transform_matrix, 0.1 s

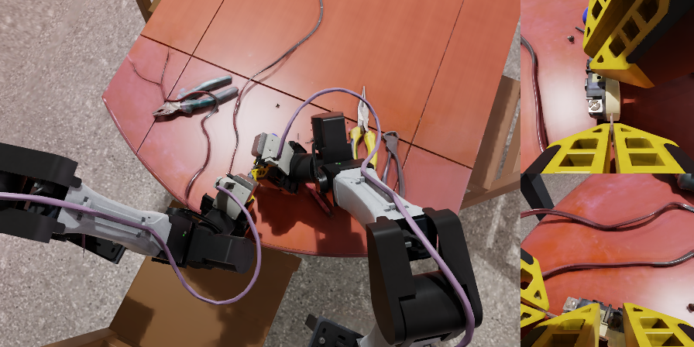R 253 23 44, -18 82 -54, 98 19 -4, 15. L 192 26 32, 83 -14 -55, -14 -99 4, 2. Camera 46 -74 791, 25 12 -96, 41 -91 0
right matrix: -0.074 0.980 -0.184 0.253 0.539 0.195 0.819 0.023 0.839 -0.038 -0.543 0.044; gripper: 0.015
left matrix: 0.549 -0.135 0.825 0.192 -0.037 -0.990 -0.137 0.026 0.835 0.045 -0.548 0.032; gripper: 0.002

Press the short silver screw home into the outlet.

right matrix: -0.060 0.981 -0.183 0.253 0.562 0.184 0.807 0.021 0.825 -0.054 -0.562 0.051; gripper: 0.014
left matrix: 0.548 -0.137 0.825 0.192 -0.038 -0.990 -0.139 0.026 0.836 0.045 -0.548 0.032; gripper: 0.000
